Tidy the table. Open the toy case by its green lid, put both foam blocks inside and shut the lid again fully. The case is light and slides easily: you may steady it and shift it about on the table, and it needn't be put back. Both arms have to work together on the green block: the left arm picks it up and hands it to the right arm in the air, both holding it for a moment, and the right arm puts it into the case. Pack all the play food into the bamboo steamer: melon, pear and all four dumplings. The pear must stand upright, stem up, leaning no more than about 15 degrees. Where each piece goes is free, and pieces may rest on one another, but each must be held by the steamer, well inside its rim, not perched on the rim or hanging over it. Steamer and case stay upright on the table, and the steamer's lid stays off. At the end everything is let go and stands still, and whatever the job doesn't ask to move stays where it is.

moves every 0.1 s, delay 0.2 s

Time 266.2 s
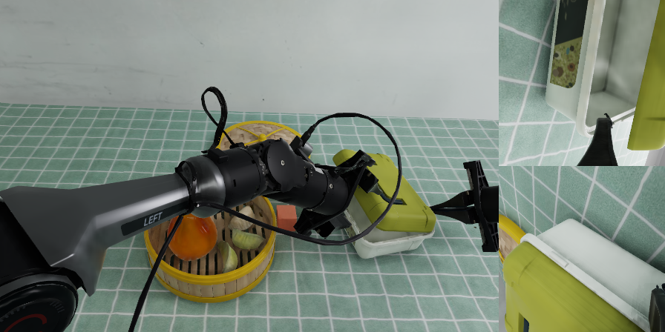C542 R584621356441567545518566427000 L545603342571562533555422529061

hold
hold
R494500499500501500500 L505506504502501500500
R488500497500503500500 L510513507503501499500
R483500496500503500500 L514517510504501499500
R480498496501503500500 L517520511504501498500
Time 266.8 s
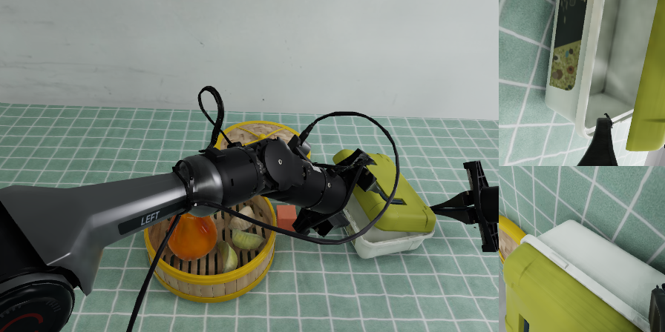C542 R583622355442567546516565426000 L546605343571561534555421527061

R485496498 L513513508503500499500
R492496499 L509505504
R496496499 L512500502
R496496499 L517500502501502499500
R496496498 L520502502
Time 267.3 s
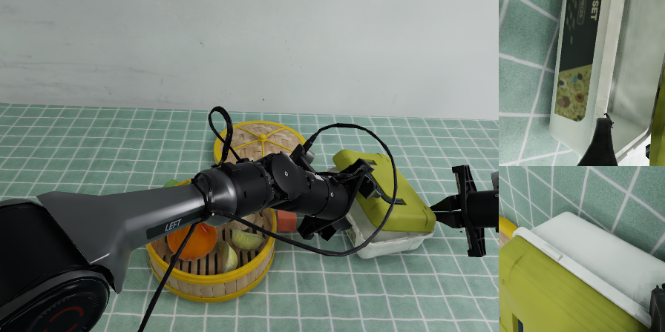C542 R579622355443567548514565426000 L549609347572559537553419525061

R497495499 L521504500500503501500
R498496499 L518499498500504500500
R498498499 L514494496500504500500
R498499499 L511490495500504499500
L510488495500503499500
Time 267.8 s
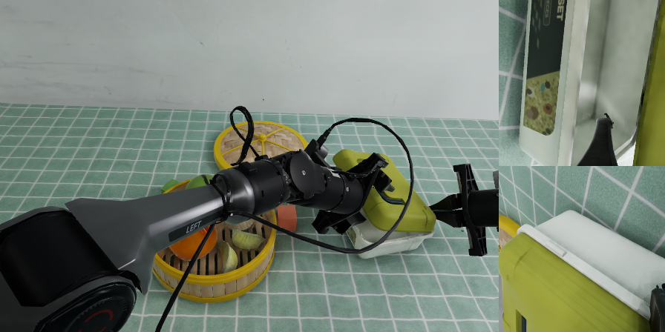C542 R579621355443567549514566426000 L554607349574557537552418524061

L511485494501503498495
L512479494502503496495
L517472494503504493490
L522466495505504491490
L527464496505505489490
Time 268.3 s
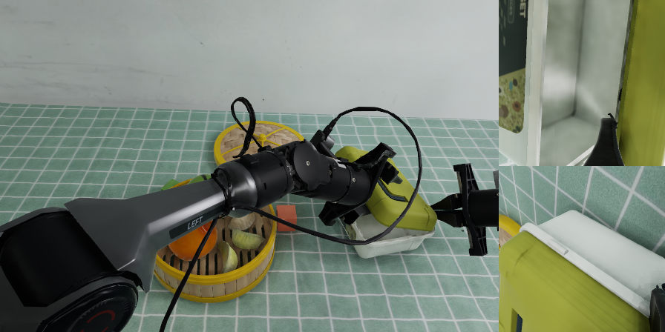C542 R579621355443567549514566426000 L557602349576553537549415521053

L531467496505505489490
R502501500 L533472497505505489490
R506500501 L534476497505505488494
R509500501 L532480497506505486500
R511500502 L530483497507504484500
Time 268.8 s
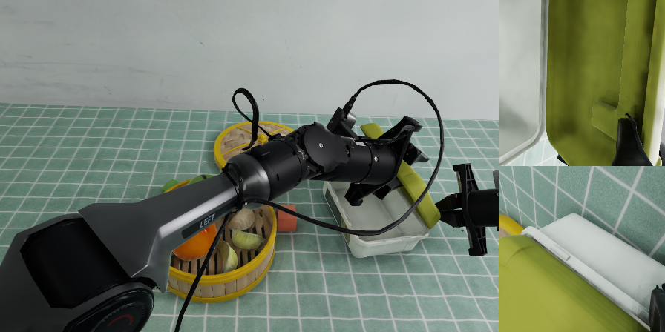C542 R579621354443567549514566426000 L568589351586536537534407512035

R514499500 L521488496505502488500
R518499499 L514492495503502493500
R525498495 L499495492499501502500
R531497493 L487497491496500510500
R530497493 L479496488493499514515
